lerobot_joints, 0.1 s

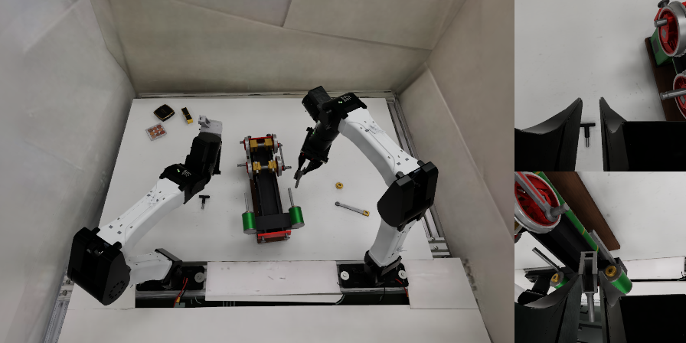R joints 28 104 103 -80 -11 51, 278 -96 203, 5 24 -97, -38 -90 -24, 18. L joints -31 69 52 -20 -24 -9, 324 187 187, 83 -2 -56, -11 -99 -12, 19. Camera -178 44 953, 51 0 -86, -1 -100 0
{"right_j1.pos": 27.5, "right_j2.pos": 104.0, "right_j3.pos": 103.2, "right_j4.pos": -80.2, "right_j5.pos": -10.8, "right_j6.pos": 51.1, "right_grip.pos": 19, "left_j1.pos": -31.4, "left_j2.pos": 69.5, "left_j3.pos": 51.8, "left_j4.pos": -20.2, "left_j5.pos": -23.9, "left_j6.pos": -9.2, "left_grip.pos": 20}

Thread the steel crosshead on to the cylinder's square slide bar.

{"right_j1.pos": 30.7, "right_j2.pos": 103.2, "right_j3.pos": 100.5, "right_j4.pos": -75.9, "right_j5.pos": -2.8, "right_j6.pos": 42.7, "right_grip.pos": 0, "left_j1.pos": -16.7, "left_j2.pos": 74.3, "left_j3.pos": 59.5, "left_j4.pos": -47.6, "left_j5.pos": -4.0, "left_j6.pos": -1.5, "left_grip.pos": 20}
